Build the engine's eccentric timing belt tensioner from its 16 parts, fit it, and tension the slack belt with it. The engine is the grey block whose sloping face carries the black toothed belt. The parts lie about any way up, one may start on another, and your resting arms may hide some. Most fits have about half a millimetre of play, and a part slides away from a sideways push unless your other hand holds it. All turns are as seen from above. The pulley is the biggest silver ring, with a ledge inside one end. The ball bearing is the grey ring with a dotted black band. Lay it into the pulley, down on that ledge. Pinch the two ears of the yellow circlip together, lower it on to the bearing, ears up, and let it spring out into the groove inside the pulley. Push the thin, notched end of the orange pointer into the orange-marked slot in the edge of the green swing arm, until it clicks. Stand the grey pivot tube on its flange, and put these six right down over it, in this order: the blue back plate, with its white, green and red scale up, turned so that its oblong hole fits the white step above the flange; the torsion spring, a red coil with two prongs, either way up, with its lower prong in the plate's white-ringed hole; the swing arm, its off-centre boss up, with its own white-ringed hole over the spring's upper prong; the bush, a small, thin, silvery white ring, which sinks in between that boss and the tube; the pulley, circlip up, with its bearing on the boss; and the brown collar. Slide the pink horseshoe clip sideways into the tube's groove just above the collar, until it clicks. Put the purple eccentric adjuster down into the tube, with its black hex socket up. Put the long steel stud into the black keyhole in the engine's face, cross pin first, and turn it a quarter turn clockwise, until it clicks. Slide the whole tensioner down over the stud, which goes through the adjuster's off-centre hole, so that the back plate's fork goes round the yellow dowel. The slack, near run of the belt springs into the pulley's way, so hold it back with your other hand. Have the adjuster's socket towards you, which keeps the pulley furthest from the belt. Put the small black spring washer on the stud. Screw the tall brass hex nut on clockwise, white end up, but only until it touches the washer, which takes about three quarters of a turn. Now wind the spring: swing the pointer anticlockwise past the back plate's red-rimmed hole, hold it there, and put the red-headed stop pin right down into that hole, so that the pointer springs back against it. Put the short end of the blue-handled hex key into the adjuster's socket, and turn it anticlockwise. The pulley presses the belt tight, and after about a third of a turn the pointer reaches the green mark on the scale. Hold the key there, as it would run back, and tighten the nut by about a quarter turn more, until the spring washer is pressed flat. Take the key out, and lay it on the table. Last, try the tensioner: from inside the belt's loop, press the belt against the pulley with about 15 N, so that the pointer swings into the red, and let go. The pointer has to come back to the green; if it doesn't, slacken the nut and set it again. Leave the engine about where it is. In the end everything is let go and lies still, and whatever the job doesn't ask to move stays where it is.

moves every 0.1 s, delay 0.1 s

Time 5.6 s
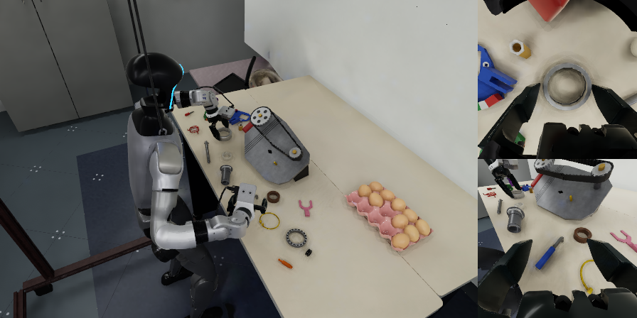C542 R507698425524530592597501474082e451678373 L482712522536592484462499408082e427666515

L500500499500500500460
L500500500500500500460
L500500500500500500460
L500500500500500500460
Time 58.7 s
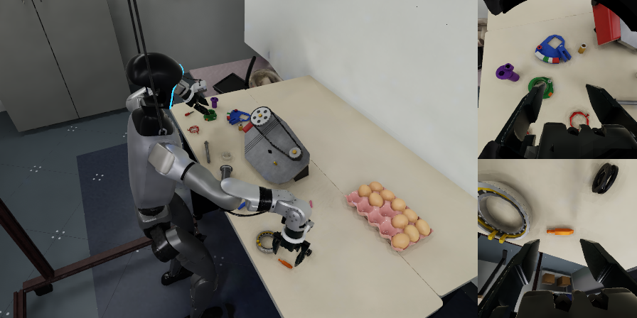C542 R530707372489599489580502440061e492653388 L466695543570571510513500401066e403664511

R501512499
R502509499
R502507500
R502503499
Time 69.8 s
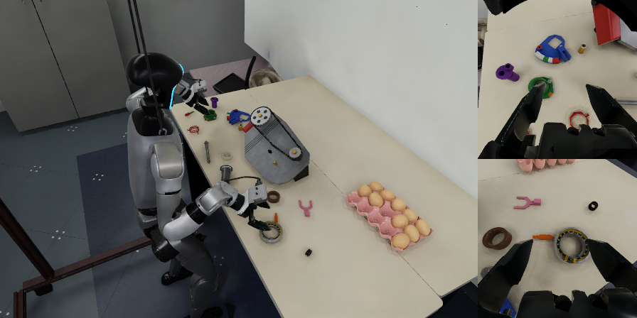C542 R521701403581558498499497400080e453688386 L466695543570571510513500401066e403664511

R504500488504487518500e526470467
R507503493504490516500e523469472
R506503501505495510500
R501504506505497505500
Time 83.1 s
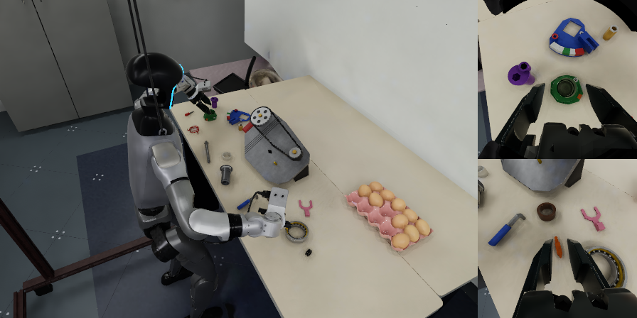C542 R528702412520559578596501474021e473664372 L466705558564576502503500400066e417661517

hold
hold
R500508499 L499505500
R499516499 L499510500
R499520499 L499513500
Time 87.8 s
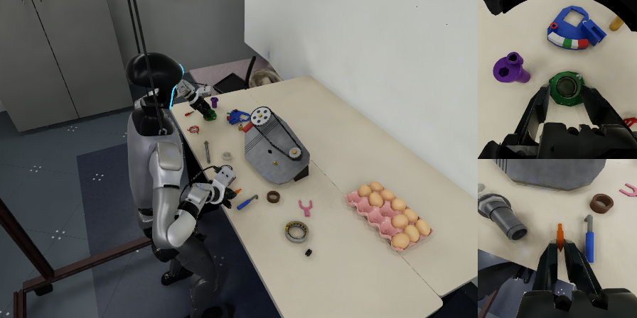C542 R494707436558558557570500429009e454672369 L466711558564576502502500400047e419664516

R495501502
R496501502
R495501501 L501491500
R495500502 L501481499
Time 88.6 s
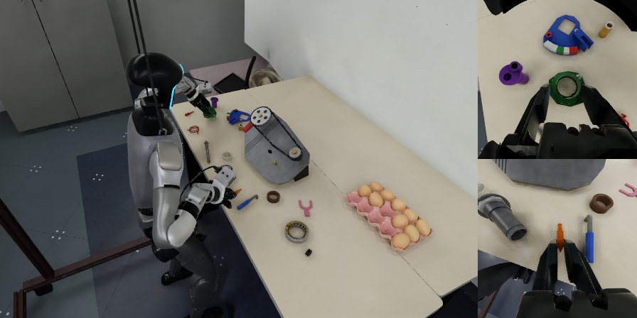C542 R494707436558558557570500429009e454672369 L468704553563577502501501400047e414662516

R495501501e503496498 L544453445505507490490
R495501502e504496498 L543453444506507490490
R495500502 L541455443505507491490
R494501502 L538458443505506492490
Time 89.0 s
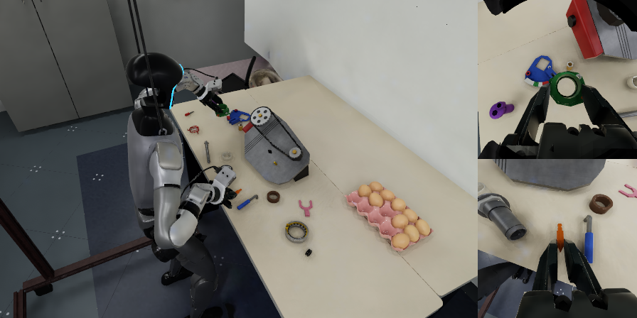C542 R494707436558558557570499429009e456671369 L483688535571570502495508400047e416662516

R494501501 L535463442504506494490
R494501501 L533470440504506496490
R494501501 L525490436503506500490
R494501501 L519509430500508504490
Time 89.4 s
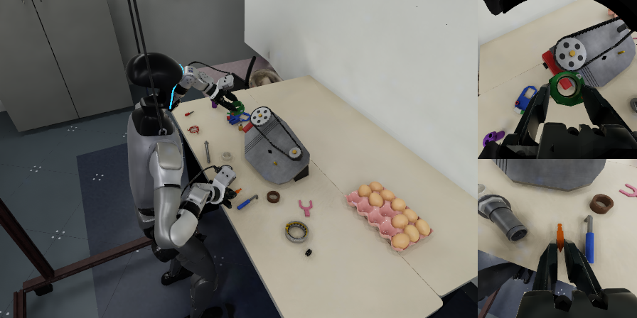C542 R494707436558558557570500429009e456671369 L499673513579562502490517402048e434665515

R494501501e504496498 L512527425496509507490
R494501501e504496498 L510531426496508507490e521505489
R495501502 L509534427495506507490e521506486
R495501502 L510534425495507506490
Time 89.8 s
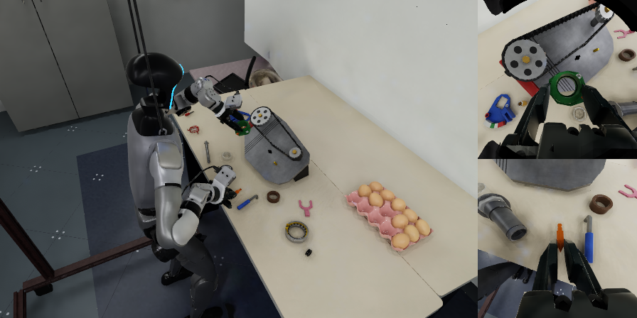C542 R494707436558558557570499429009e457670369 L503682492573568495481514403048e443667511

R495501502 L509535425495507507490
R495501501 L510534431497505506490
R495501501 L511530440498503505490
R495501501 L511527445499503504490
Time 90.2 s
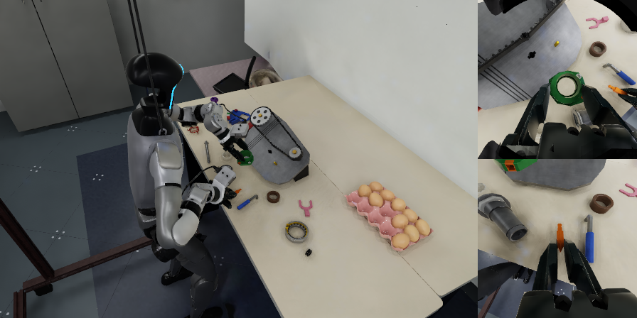C542 R494707436558558557570500429009e457670369 L505697462564575483471503404048e453674499

R495501501 L510523458500503502490
R495501501e504496499 L508520466499503501490
R495501501e505496499 L506519481
R495501501 L504519488
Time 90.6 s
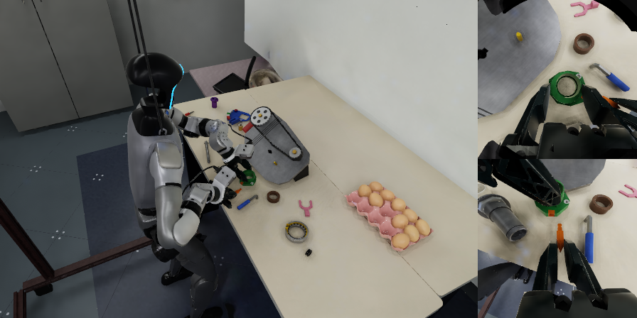C542 R494707436558558557570499429009e458670368 L507707451560578481468501405048e456677490

R494502502 L503514493
R495501501 L504508494500501497490
R495501501 L503502494
R495501501 L500502495
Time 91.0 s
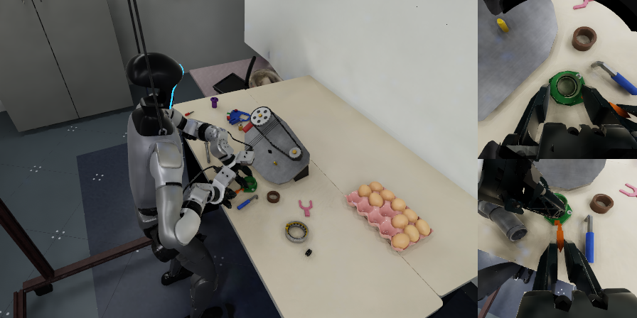C542 R494707436558558557570500429009e459669368 L508710450562576481469502405048e455678490

R495501501 L499501496
R495501501 L498501496
R495501501 L498502496
R495501501 L498502495
R495501501 L498502495
R495501501 L498502496
R495501501 L498502496
R495501501 L498502495
R495501501 L498502495
R495501501 L498502496
R495501501 L498502496
R497500501 L498501496
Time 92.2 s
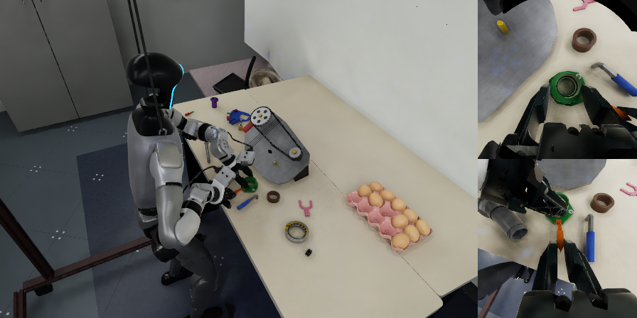C542 R493708436557559557570501429010e459669368 L508710450562576481469502405047e455678489

R498500501 L498502495
L498502495
L498502496
L498502496500501500517
L498501496500501500517
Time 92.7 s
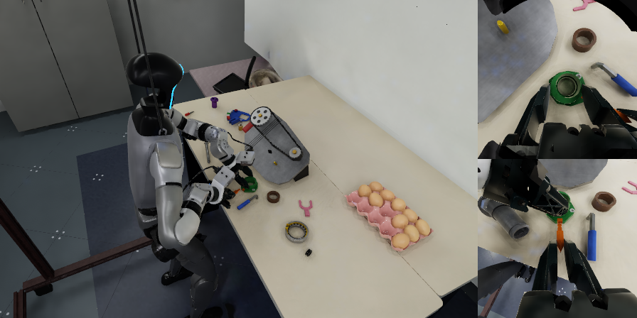C542 R493708436557559557570501429010e458669368 L508710450562576481469501405049e455678489

L498502496501501501514
L499499494
L499499495
L500499495
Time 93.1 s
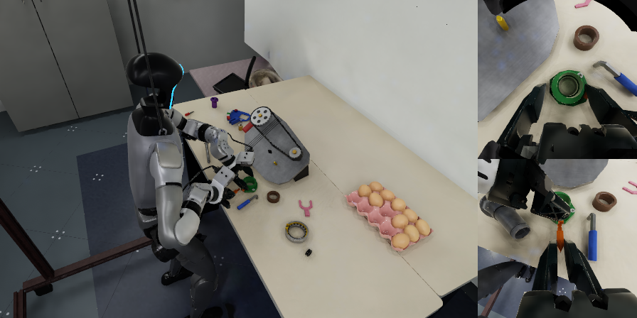C542 R493708436557559557570501429010e458669368 L508711451562576482470502405063e455679489

L500499495
L499499495
L499499495
L499499495
L499499495
L499499496
L499499495
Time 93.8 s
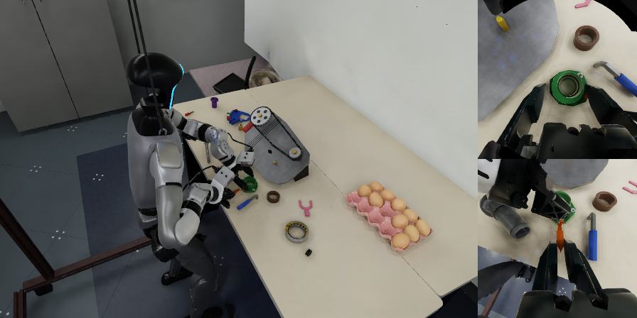C542 R493708436557559557570501429010e458669368 L508711451562576482470503405063e455679489

L499499495
L499499496
L499499496
L499499496
L499499496
L499499496
L499499496
L499499496499508500500
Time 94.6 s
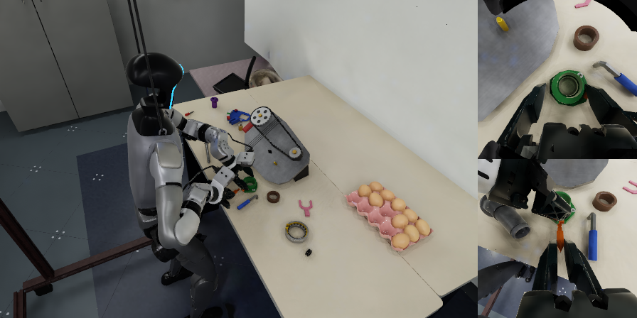C542 R493708436557559557570501429010e458669368 L508711451562576483470503405063e455678489

L500499497499513500500
L500499498499520499500
L501499499500524499500
L501499500500526499500
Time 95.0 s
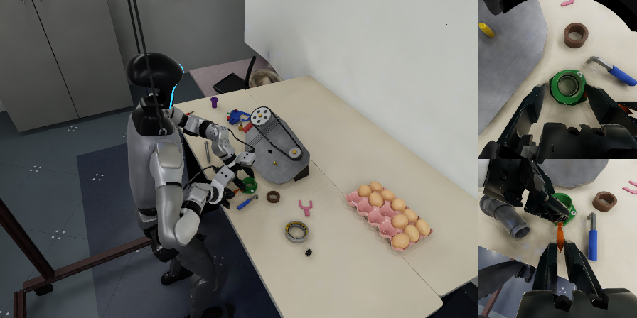C542 R493708436557559557570501429010e458669368 L507711450556577468449501414063e457674493

L501499500500526499500
L501499500500525499500
L502499501500525499500
L503499501500521499500
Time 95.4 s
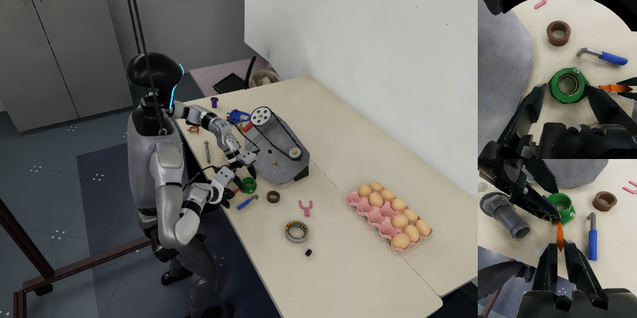C542 R493708436557559557570501429010e458669368 L507711449544577454427500431063e459668498

L503498502500517499500
L503498502500509499500
L504498503501503499500
L505498502
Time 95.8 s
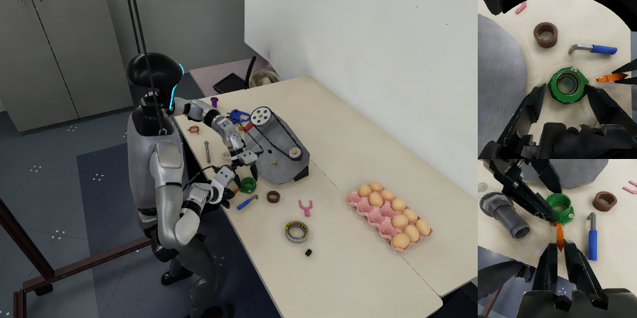C542 R493708436557559557570501429010e458669368 L507712449534577446416499446063e460664499

L504498503
L504498502
L504497502
L504498502
L504498502
L505497502
L504498502
L504498502
L504497502
L504498502
L504498502
L504498502
L504498502500500498460
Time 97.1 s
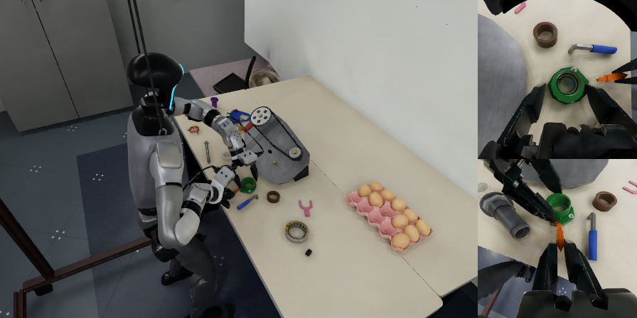C542 R493708436557559557570501429010e458669368 L507712449533577446416499446063e460664499

L505498502500500498460
L503498502500500498460
L503498502501499498460
L503498502501499498460
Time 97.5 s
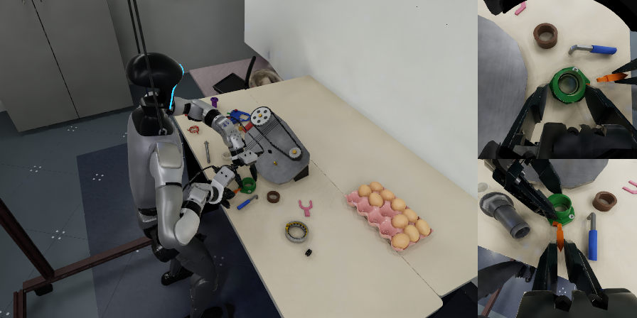C542 R493708436557559557570501429010e458669368 L507711449534577445415499447055e460664499

L503498502
L503498502
L503499502
L503499502
L503499502
L503499502
L503498502
L503499502
L503499502
L503499502
L503499502
L502499502
L502499501
L502499502
L502499502500499500514
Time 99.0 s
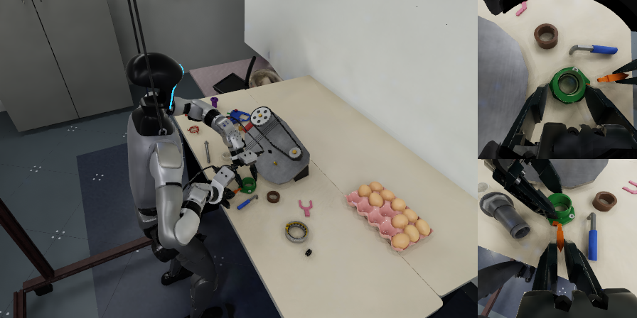C542 R493708436557559557570501429010e458669368 L507711449534577446415500447055e460664499

L502499502500499500509
L502499501500499500507
hold
hold
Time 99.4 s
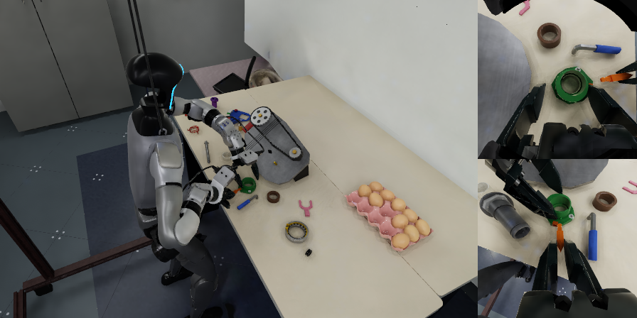C542 R493708436557559557570501429010e458669368 L508711450535577447416501445064e460664499

hold
hold
L500499499
hold
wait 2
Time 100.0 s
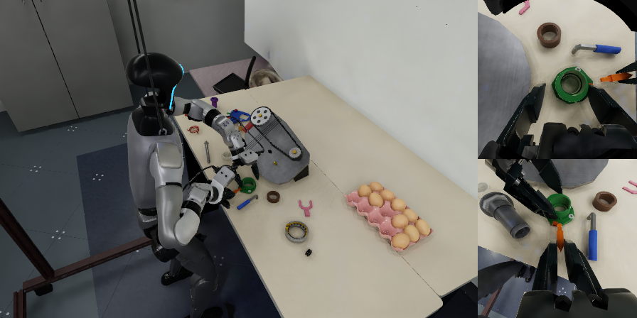C542 R493708436557559557570501429010e458669368 L508711450535577447416500445064e460663499

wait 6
L499497498500506499500
L499495497500511499500
L499495497500516499500
L500498498500517499500
L499500498500516499500
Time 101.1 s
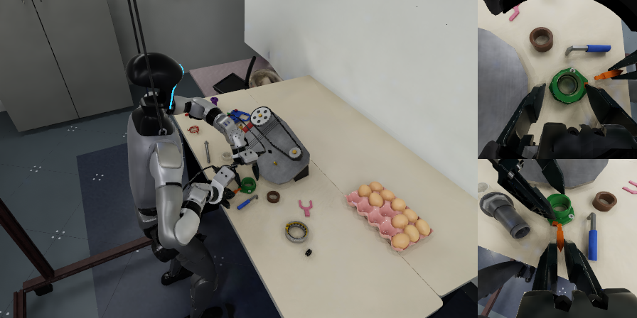C542 R493708436557559557570501429010e458669368 L507710449527577442410499457064e461662499

L499500498500515499500
L500499497499510498500
L501499499500505498500
L501498499
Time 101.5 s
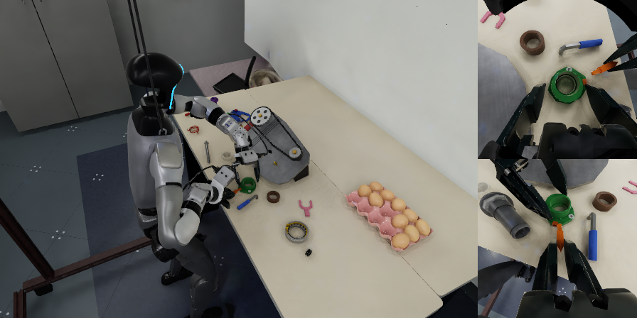C542 R493708436557559557570501429010e458669368 L506710448518577439404499470064e463660498

hold
L501498499
hold
hold
L501498499
L501498499
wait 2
L501499499499501499460
L500499499499501499460
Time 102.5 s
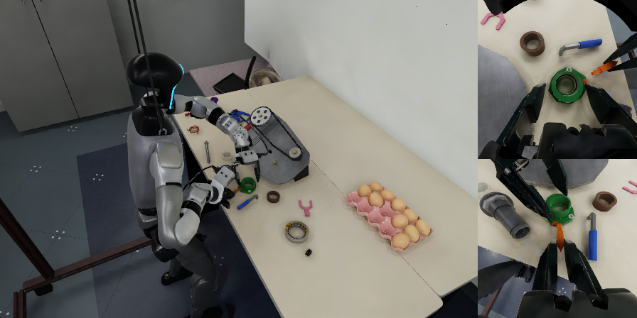C542 R493708436557559557570501429010e458669368 L507710448518577439404500472050e463660498

L500500500500500500460
L500501501500500500460
L500501501500500500460
L501500500500500500460
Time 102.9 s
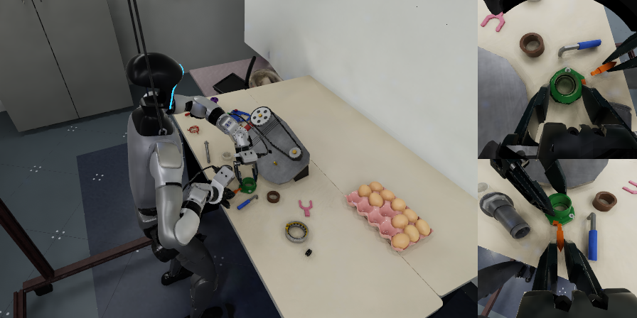C542 R493708436557559557570501429010e458669368 L507710448518577438404500472047e463660498

hold
hold
hold
hold
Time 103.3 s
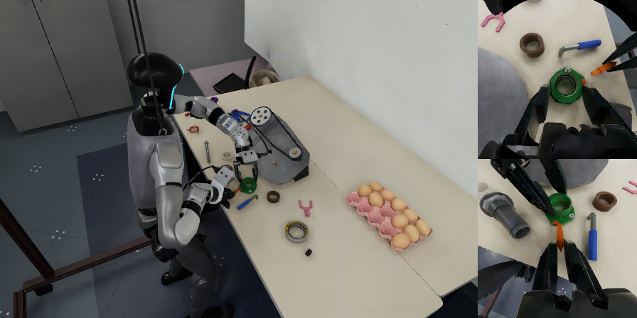C542 R493708436557559557570501429010e458669368 L507710448518577438404500472047e463660498

L500500501500496500490
L500500501500493500490
L499500501500489501490
L498501501499487501490
L498501502499486501490
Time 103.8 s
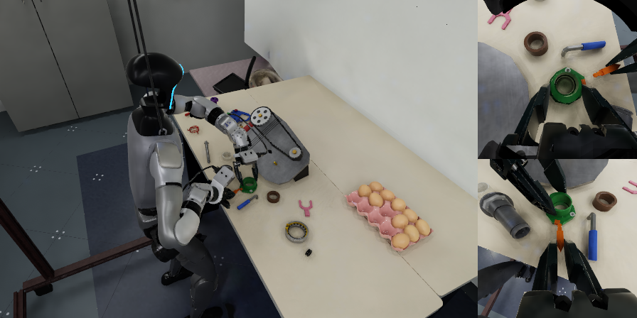C542 R493708436557559557570501429010e458669368 L507710448525577441407502463047e462661499

L498501502500486501490
L498501502500487502490
L498501501500489502490
L498501500500493501490
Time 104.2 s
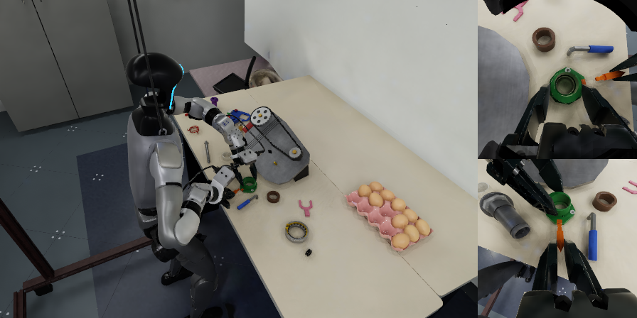C542 R493708436557559557570501429010e458669368 L507710449533577445413502450047e461663500

L498501500500497501490
L498501500
L498501499
L498501499
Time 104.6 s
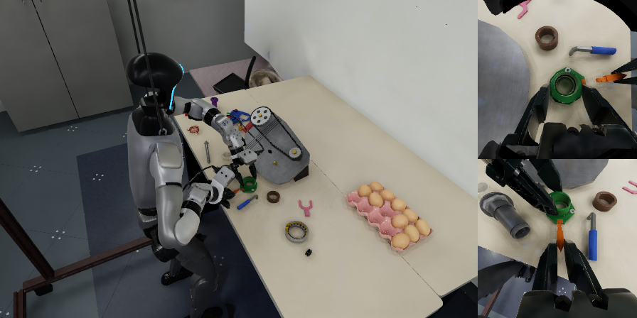C542 R493708436557559557570501429010e458669368 L507710449535577447415502447047e461663500

L498501500
L498501500
L498501499
L498501499
L498501499
L498501499
L498501500
L498501500
L498501499
L498501500
L498501500
L498501499
R502503501 L498501500
R504507503
R505508503 L498501499
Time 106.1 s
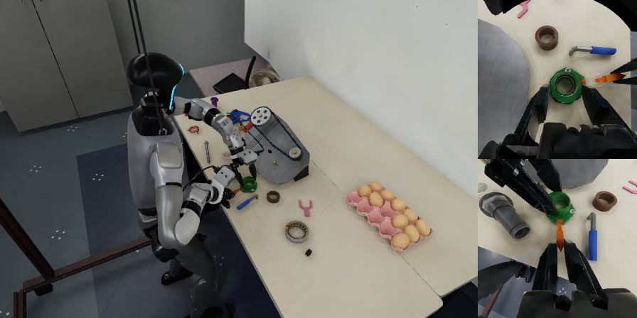C542 R493708437557559557570502428010e458670369 L507710449535577447415501447047e461663499

R504508502 L498501500
R502506500
R502505500
R502504501
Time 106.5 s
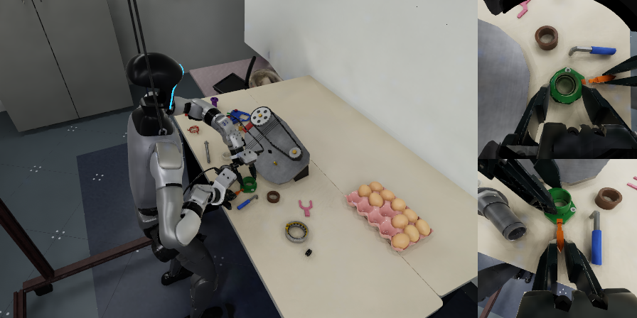C542 R494711437557559557570502429010e458672370 L507710449535577447415501447047e461663500

R501504501
R501502501
hold
hold
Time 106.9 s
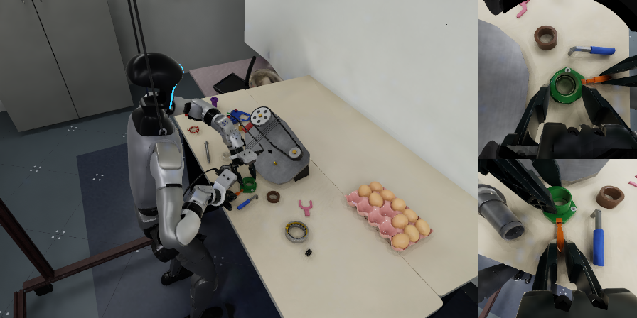C542 R494711437557559557570502428010e458672370 L507710449534577447415501447047e460663500

hold
hold
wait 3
R500501501
R501502502
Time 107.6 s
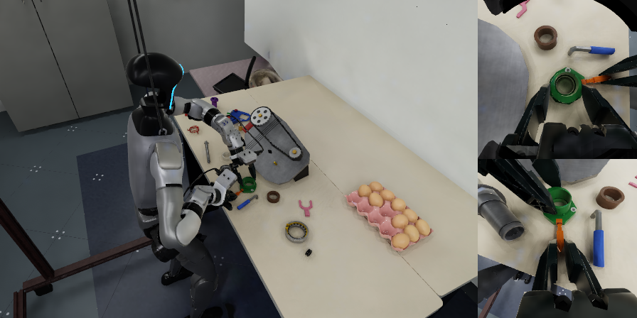C542 R494711437557559557570501429010e459672370 L507710449534577447415501447047e460663500

R502502503
R502502502
R503502502 L499501498
R503502503 L498501497
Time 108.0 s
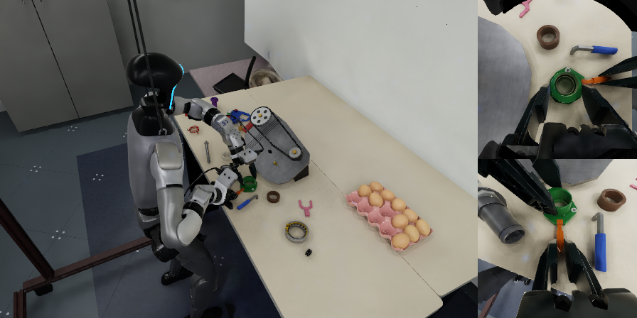C542 R495711439558558558570501429010e459673371 L507710450536577448416502446047e460663500

R505502503 L498501498
R505502504 L497501497
R505502504 L496501495
R505502504 L495501494498502502490
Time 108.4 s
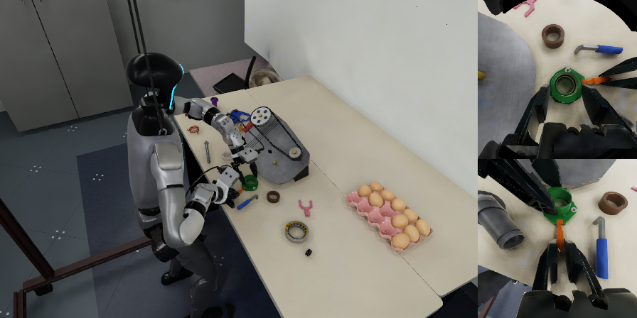C542 R497711440557558558570501429010e460674372 L509710452538578450417504444047e460663500

R504502502 L493502492498503502490
R502502501 L492502491497504503490
R502502500 L492502489497504503490
R502502500 L491502489497504503490
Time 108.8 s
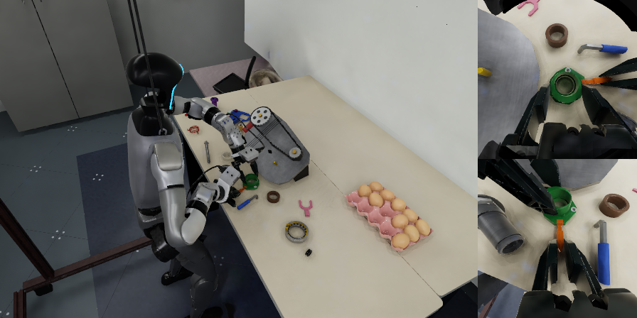C542 R497711441557558558570501429010e461675373 L509710453539578450418505443047e460663500

R501502499 L491502489497504503490
R501502499 L491502489497504503490
R501502499 L491502489497504503490
R501502499 L491502489497504503490
R501502499 L491502489497504503490
R501502499 L491502489497504503490
R501502499 L491502489497504503490
R501502499 L491502489497504503490
R501502499 L491502489497504503490
R501502499 L491502489497504503490
R501502499 L491502489497504503490
R501502499 L493502492498503503490
R501501498499500502491 L496501495498502503490
R500501497 L498501497498501503490
R500501496499499502491 L500501500499500502490
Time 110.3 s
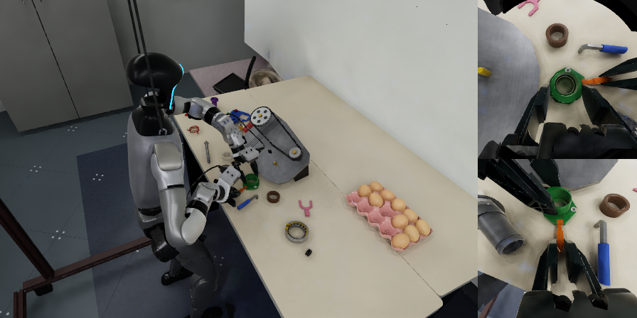C542 R497711441557559558570501429009e461675373 L509710453539578450418504443047e460663500

R500501497
R500501497
R500501498
R500501498
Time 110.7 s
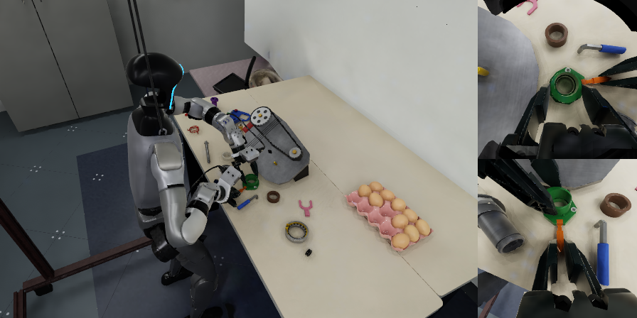C542 R497711441556559558571502430009e462674373 L509710452537578449418502443047e460663500

R500501498
R500501498
R500501498
R500501498
R500501498
R500501498
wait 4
R501501500
hold
R501501501
R502501501
R502501501
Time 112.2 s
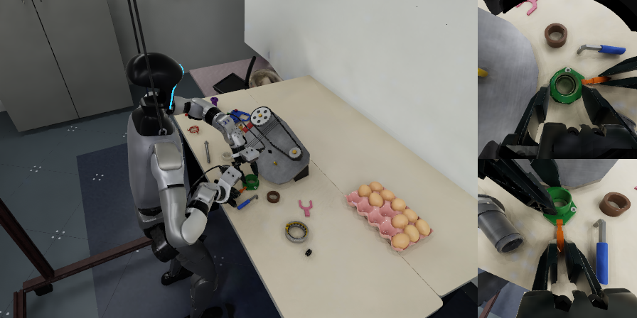C542 R497711440555560558571502430009e462674372 L509710452537578449418502443047e460663500

R502501502 L499501499
R502501502
R502501502
R502501502
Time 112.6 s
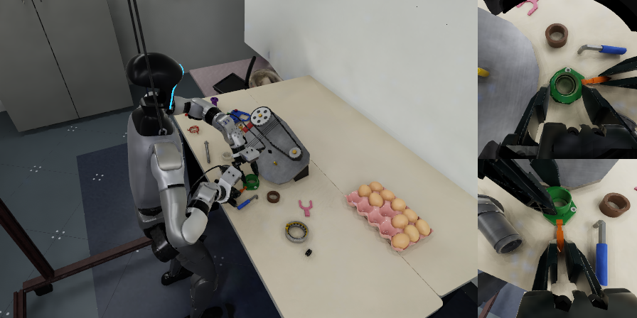C542 R498711440556560558571502430009e462674373 L509710452538578450418503443047e460663500

R503501503
R503501503 L498501499
R502501503 L498501499
R501501503 L497501499
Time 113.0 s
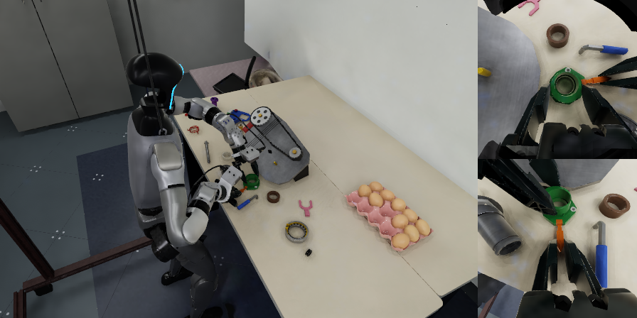C542 R498711441556560558571501430010e463675373 L510710453538578450418503442047e460663500

R501500503e505499501 L497501499
R501500503e505499501 L497501498
R501501502 L497501498
R501501502 L497501498
